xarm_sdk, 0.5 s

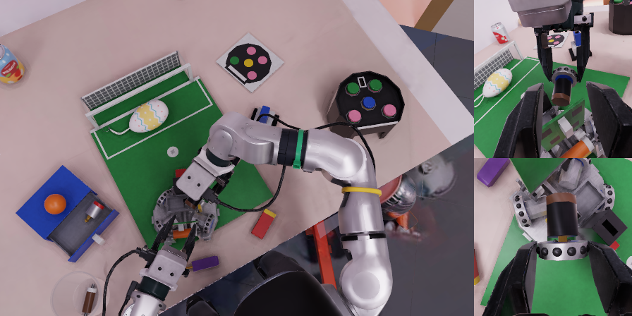R 306 -15 111, -10 45 -89, 93 37 8, 41. L 250 54 166, 61 -77 -19, -79 -57 -24, 34. Camera 93 36 915, 27 -17 -95, -52 -85 0
right.set_servo_cartesian([306.3, -14.9, 110.9, 175.1, -27.0, 113.7])
right.set_gripper_position(418)
left.set_servo_cartesian([250.1, 53.6, 166.5, -128.3, -72.1, -104.7])
left.set_gripper_position(347)

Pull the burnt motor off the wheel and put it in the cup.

right.set_servo_cartesian([291.0, -4.8, 161.2, 167.7, -26.2, 120.2])
right.set_gripper_position(0)
left.set_servo_cartesian([257.2, 50.2, 182.9, -141.6, -67.1, -97.5])
left.set_gripper_position(364)
